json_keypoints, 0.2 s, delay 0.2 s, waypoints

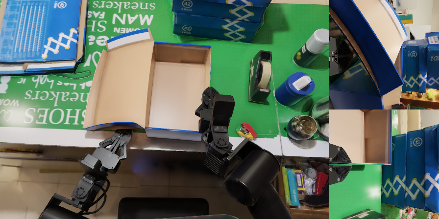R 472 -140 107, 88 -4 -47, -5 -100 0, 3. L 370 123 42, 89 -42 -20, -42 -91 0, 0. Camera 161 -2 797, 34 1 -94, 3 -100 0
{"right": {"points": [366.1, -135.3, 162.9, 472.5, -129.1, 106.5, 471.4, -151.8, 106.6]}, "left": {"points": [263.1, 172.6, 66.1, 365.4, 113.7, 42.4, 373.9, 131.8, 42.4]}}

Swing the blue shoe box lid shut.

{"right": {"points": [366.6, -134.9, 163.4, 472.5, -130.0, 106.4, 471.5, -150.0, 106.4]}, "left": {"points": [270.2, 182.9, 78.2, 371.7, 123.7, 51.8, 380.5, 142.3, 51.8]}}
